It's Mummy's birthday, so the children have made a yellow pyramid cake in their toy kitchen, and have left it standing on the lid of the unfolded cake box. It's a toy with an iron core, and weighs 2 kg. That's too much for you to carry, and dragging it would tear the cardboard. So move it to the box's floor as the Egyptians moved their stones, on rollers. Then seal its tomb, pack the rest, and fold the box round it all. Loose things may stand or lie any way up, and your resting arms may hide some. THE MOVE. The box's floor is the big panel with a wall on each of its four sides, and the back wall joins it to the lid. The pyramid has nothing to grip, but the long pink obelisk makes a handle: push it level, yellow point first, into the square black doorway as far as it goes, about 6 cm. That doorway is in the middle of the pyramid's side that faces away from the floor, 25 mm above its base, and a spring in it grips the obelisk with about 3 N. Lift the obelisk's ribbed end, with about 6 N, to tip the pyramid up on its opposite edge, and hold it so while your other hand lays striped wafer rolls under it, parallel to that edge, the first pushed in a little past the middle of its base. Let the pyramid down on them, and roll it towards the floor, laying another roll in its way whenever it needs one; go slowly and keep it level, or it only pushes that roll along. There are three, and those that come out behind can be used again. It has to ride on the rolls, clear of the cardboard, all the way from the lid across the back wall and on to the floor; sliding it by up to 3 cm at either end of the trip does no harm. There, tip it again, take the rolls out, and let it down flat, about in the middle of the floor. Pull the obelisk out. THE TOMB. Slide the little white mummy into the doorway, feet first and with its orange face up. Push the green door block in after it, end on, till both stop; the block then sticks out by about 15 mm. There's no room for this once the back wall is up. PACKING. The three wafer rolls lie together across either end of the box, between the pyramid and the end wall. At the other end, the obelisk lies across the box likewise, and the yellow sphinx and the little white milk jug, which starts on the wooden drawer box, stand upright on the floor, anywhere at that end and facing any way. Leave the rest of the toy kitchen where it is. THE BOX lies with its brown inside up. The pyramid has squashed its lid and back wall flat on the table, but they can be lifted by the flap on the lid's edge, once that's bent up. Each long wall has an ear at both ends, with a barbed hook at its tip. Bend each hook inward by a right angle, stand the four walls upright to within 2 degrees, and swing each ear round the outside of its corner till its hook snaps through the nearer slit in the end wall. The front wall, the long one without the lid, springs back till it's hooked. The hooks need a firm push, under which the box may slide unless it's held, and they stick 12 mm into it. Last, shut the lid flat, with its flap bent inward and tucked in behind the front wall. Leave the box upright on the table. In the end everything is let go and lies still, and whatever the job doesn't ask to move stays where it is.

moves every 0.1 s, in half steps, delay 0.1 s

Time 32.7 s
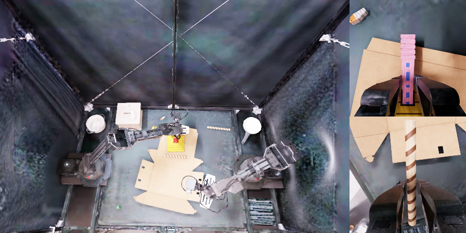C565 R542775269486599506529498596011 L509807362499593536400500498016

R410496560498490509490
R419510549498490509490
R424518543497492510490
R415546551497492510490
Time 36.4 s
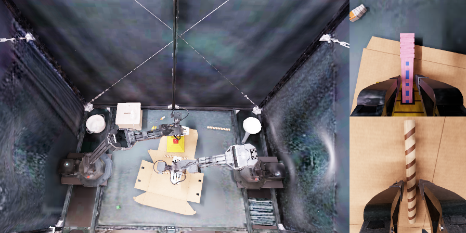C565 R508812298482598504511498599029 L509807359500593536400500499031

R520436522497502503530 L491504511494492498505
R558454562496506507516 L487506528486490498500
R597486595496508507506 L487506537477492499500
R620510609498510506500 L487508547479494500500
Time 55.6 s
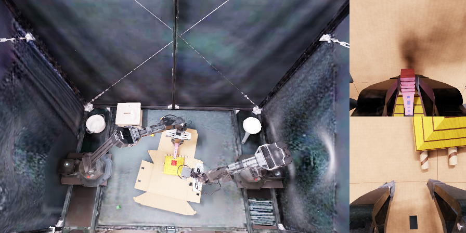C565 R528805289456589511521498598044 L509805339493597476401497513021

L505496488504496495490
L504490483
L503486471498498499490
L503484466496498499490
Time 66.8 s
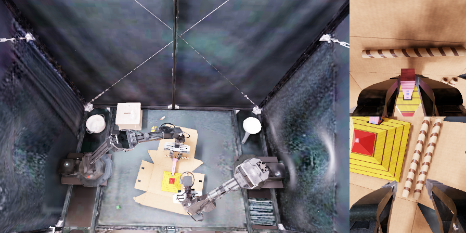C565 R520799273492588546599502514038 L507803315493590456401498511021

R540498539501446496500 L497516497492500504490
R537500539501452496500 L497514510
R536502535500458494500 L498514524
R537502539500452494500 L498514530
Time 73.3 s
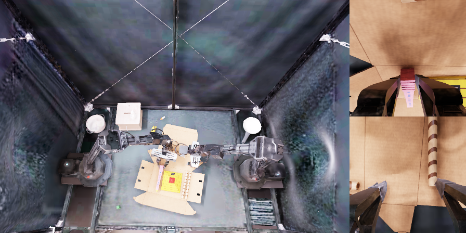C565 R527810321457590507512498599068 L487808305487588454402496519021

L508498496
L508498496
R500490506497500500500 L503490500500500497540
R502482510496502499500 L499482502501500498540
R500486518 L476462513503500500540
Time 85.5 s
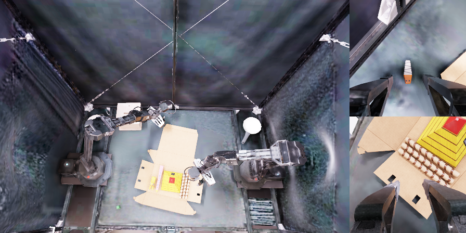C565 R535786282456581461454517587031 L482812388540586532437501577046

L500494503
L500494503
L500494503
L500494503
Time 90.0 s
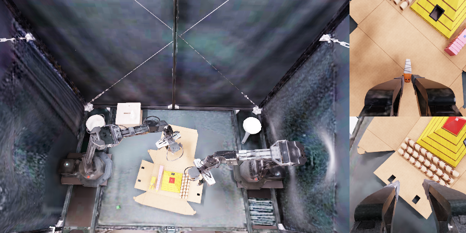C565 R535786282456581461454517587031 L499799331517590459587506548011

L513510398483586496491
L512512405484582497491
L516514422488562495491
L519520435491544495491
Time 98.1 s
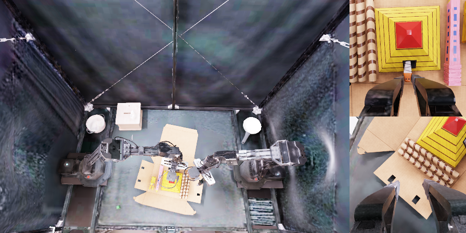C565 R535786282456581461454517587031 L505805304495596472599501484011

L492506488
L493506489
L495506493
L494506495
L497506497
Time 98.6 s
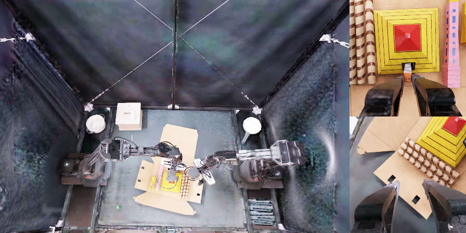C565 R535786282456581461454517587031 L504805304494596471599501484011

L497506497
L498506496
L498506496
L498506496
L497504497
L497504497
L498506496
L498504496
L498504496
L500502497
L498504496
L493494499500502503540
L490484505502504504540
L489456517513510498531
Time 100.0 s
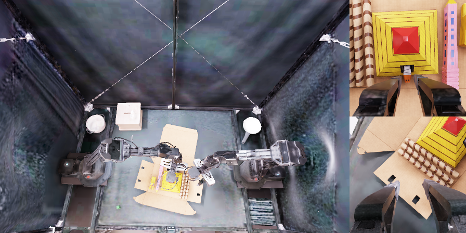C565 R535786282456581461454517587031 L503805302492596471598503483029

L489432535523514488512
L458426509539532470500
L426434476549548458500
L409448444543554458500
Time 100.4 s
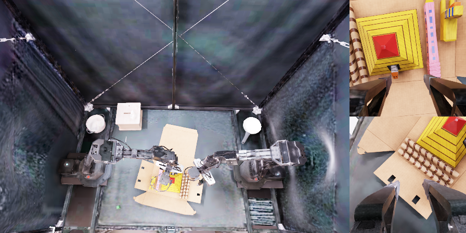C565 R535786282456581461454517587031 L496798302496599488595500469050

L405460433535548464500
L418472454525532474500
L435480469520524480500
L443482475524528478500
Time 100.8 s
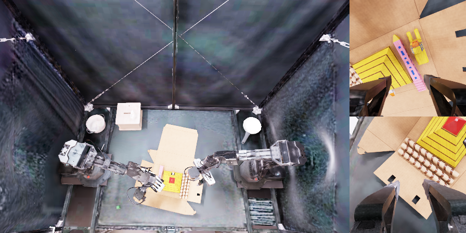C565 R535786282456581461454517587031 L479792288513599506581492442050

L447480473530534473500
L438480453529538469500
L430482441526538469500
L434486444519532474500
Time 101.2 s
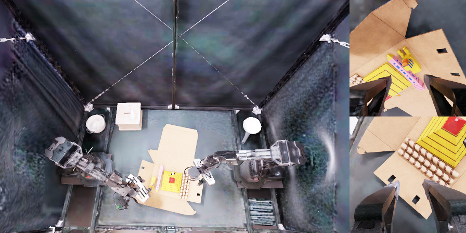C565 R535786282456581461454517587031 L467789279529594516567492426050

L444492452517524480500
L433494446522528474500
L420492430526536467500
L393506412524540468500
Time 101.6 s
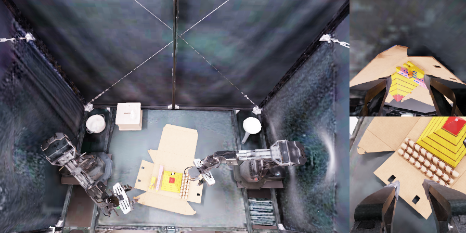C565 R535786282456581461454517587031 L452788267546587519551492414050

L379520411522536474500
L395540438516522487500
L419550460512512495500
L469554484504498501500
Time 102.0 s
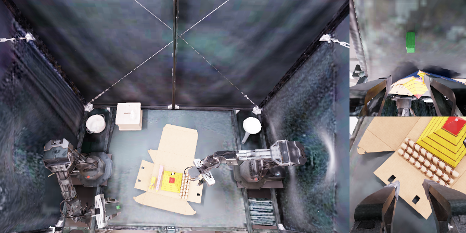C565 R535786282456581461454517587031 L430793252560579517532496405050

L501554496499494504500
L511544509498488506500
L509536523503484505500
L507520519503488503500
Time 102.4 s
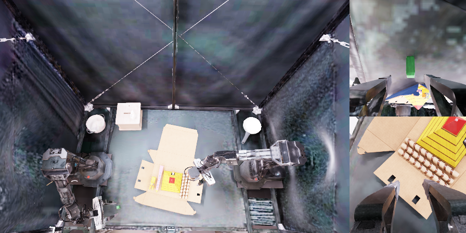C565 R535786282456581461454517587031 L426801252557580518534497406050

L511510512502492501500
L512502508
L515502507
L513500506
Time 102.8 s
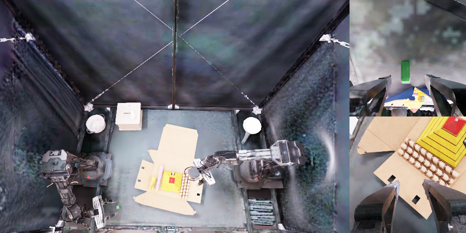C565 R535786282456581461454517587031 L426803253555581520536499407050

L515500504
L512500505
L507500501
L504500498
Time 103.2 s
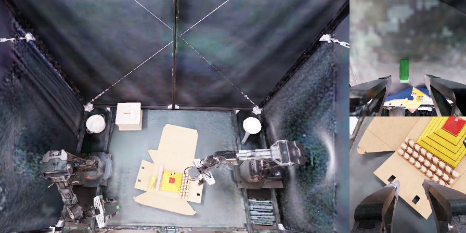C565 R535786282456581461454517587031 L427803254555581521538499407050

hold
hold
hold
L498500496500500500460
L497500495500500500460
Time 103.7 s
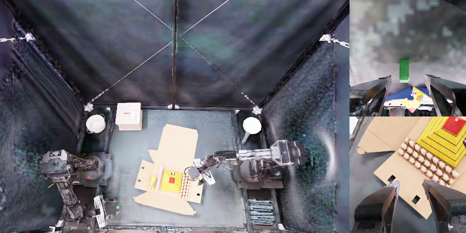C565 R535786282456581461454517587031 L428803254555581522538499407044

L498498493500500500464
L498498496500500500483
L495500503502496501487
L489502509502492504487
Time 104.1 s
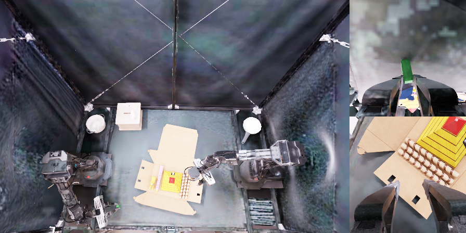C565 R535786282456581461454517587031 L427803254555581522538499408015

L483474533502476520487
L477446549500460534490
L503430558488438558490
L529432556476424574490
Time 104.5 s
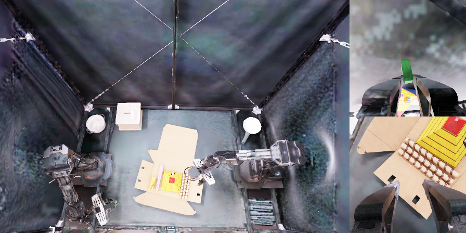C565 R535786282456581461454517587031 L426798260539587531552508415015

L571430549474426567490
L593426542475438555490
L603434543485456540490
L606446545493466530490
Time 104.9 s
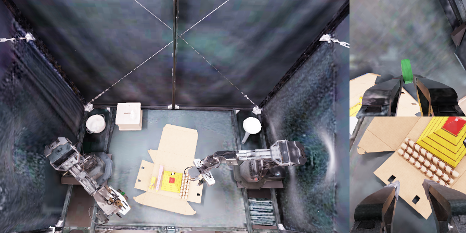C565 R535786282456581461454517587031 L439787271491596527576524440015

L590464542495472525490
L573474538493476523490
L574480534480468527490
L584482534466458531490
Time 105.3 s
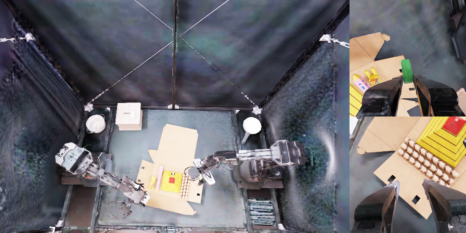C565 R535786282456581461454517587031 L455782279471593520581536453015

L600486540452458520490
L607488544445462506490
L596490532446470493490
L584490519445476488490
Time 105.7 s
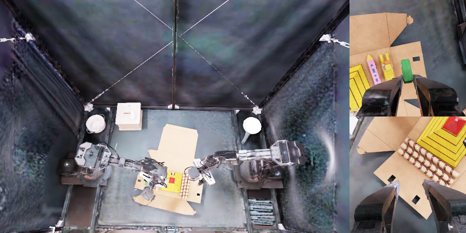C565 R535786282456581461454517587031 L472782289459590487587535465015

L595490518432470482490
L614488523417462480490
L629498554413458479490
L636508578417458477490
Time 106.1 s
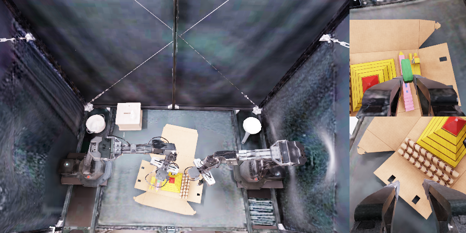C565 R535786282456581461454517587031 L488785294472579445595515472015

L615530587433466483490
L597544587448474484490
L564556567472486490490
L540562549491496495490
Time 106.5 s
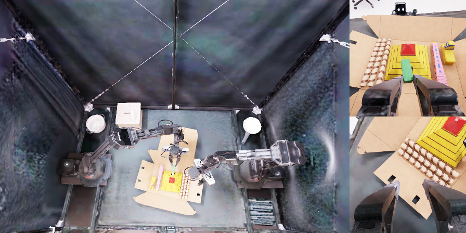C565 R535786282456581461454517587031 L505797310491554416600501490015

L504548519510506501490
L480536502520512504490
L484510494516510500490
L493492486507508498490
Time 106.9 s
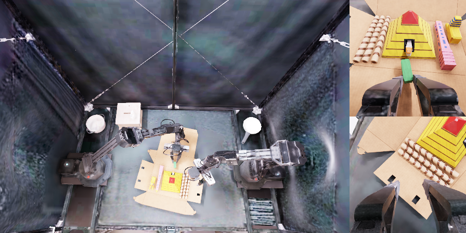C565 R535786282456581461454517587031 L505809316488558419599505489015

L503476487501504496490
L506472490500502494490
L506472490500502494490
L506472490500502494490
L505474491500502494490
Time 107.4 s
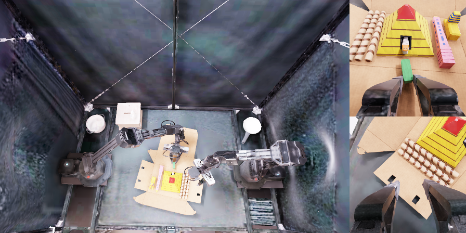C565 R535786282456581461454517587031 L504809316486560421599506487015

L504480493
L501488496
L501496498
hold
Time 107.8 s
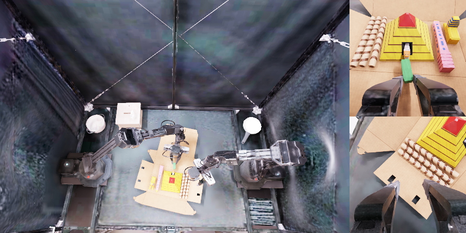C565 R535786282456581461454517587031 L505807314487560421599504487015

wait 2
L484504500503526505490
L467508498508552512490
L487512481506534505490
L516514466504504495490
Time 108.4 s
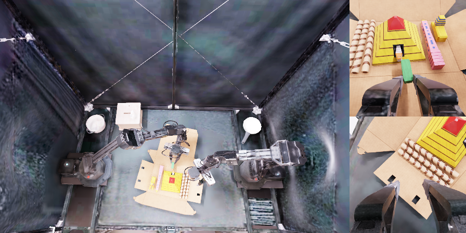C565 R535786282456581461454517587031 L503805314473561425596507471015

L520514467504492493490
L508506472505494497490
L506498471505496497490
L505500463
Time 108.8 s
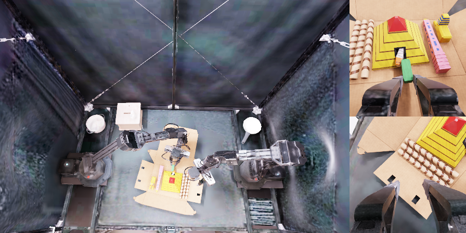C565 R535786282456581461454517587031 L504807311475563426596505472014

L506498465
L507496464
L505498463
L505498463
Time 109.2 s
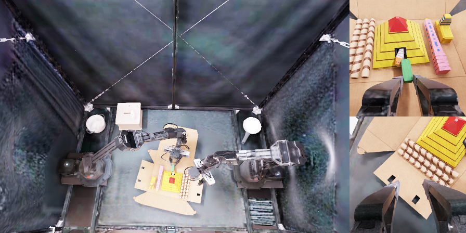C565 R535786282456581461454517587031 L503806311477564427597505475014

L504500464
L506502465
L506504465
L506504468
L506504468
L506504468
L506504468
L506504468
L506504468
L506504468
L506504468
L506504468
L502504494
L499504520
L502504523
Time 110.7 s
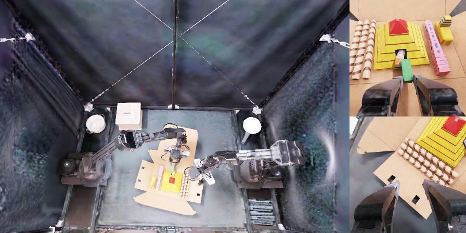C565 R535786282456581461454517587031 L504805311477565427596505474014

L505510528
L507512529
L508516528
L511516525
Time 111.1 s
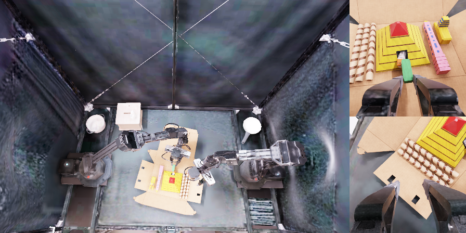C565 R535786282456581461454517587031 L505804311475564427596504471014

L514516520
L513516516
L510514513
L504514514
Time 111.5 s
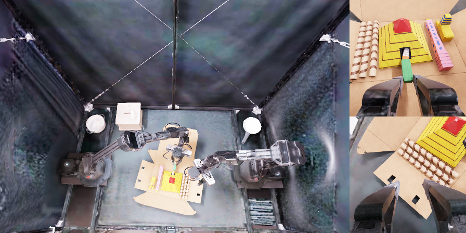C565 R535786282456581461454517587031 L507805312476564427596504471014

L502512513
L500514513
L500512513
L500510513
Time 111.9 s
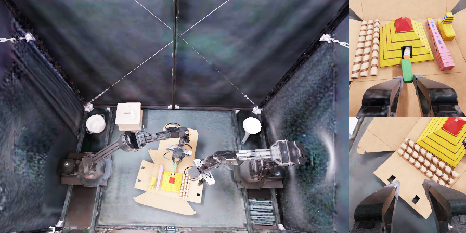C565 R535786282456581461454517587031 L507805312476564427596504472014

L499506510
L498504512
L498502509
L499502504
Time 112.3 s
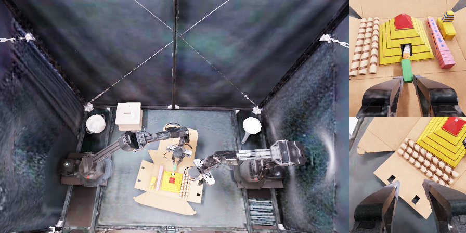C565 R535786282456581461454517587031 L507806313476564427596504472014

hold
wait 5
L501500493
L499502486
L497502482
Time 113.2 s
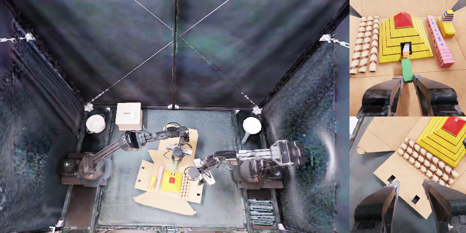C565 R535786282456581461454517587031 L507806314476564427596504473014

L495498478
L494492476
L495486475
L497482476
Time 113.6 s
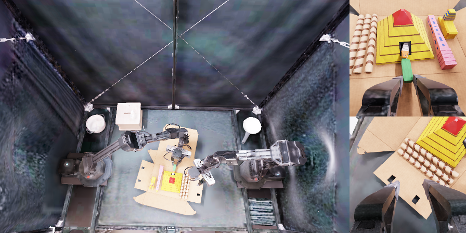C565 R535786282456581461454517587031 L506809312476564427596506474014

L497482476
L497484476
L498484475
L498484477
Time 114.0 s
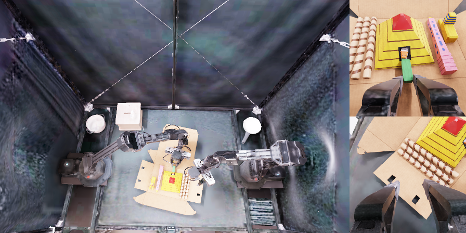C565 R535786282456581461454517587031 L505808310476564427596507474014

L498484477
L498486477
L500486479497504497490
L500486479497506497490
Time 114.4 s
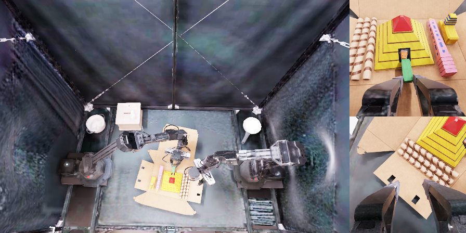C565 R535786282456581461454517587031 L505808309477564427597506475014

L500486479497506497490
L501488480
L501488480
L501490483
